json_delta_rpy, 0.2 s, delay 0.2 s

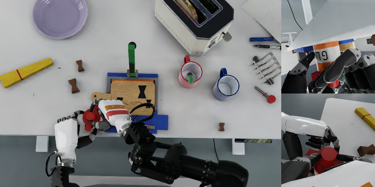R 354 127 87, -6 84 -53, 99 12 8, 26, tips -50 108 195, -57 156 213, -54 106 159, -75 108 152, -95 111 146. L 348 138 26, 59 -72 -38, 81 57 18, 54, tips 33 99 189, 37 184 197, 42 129 142, 58 138 132, 77 145 123. Camera 166 -37 1260, 22 1 -97, 3 -100 0

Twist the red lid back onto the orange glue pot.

{"right": {"grip": 0.00}, "left": {"position": {"x": 0.5, "y": 0.0, "z": 0.2}, "rotation": {"roll": 0.0, "pitch": -0.1, "yaw": 0.2}, "grip": 0.68}}
